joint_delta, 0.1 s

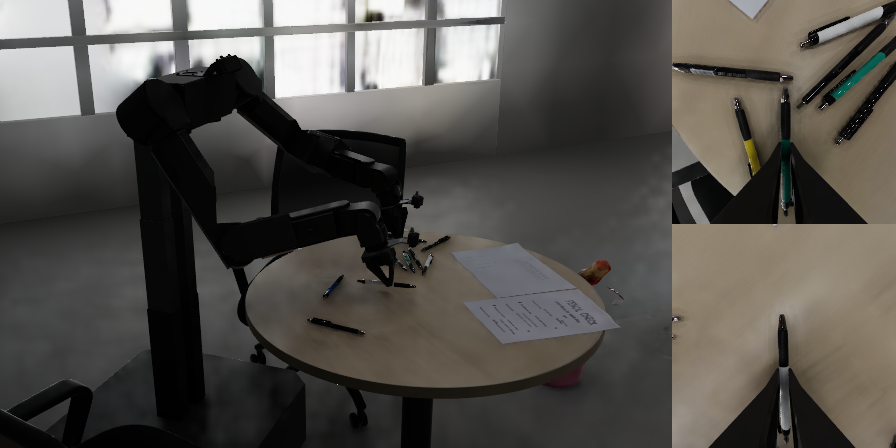R joints -38 4 41 -71 -21 -28 81, 539 -59 43, 33 3 -94, 14 -99 2, 9. L joints 30 -41 -43 89 50 14 -70, 470 279 33, 31 -9 -95, -28 -96 0, 9. Camera 993 -1665 797, -32 88 -34, 94 34 0

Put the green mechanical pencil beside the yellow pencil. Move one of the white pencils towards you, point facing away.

R518466504492531440504494 L487497518515495549502495
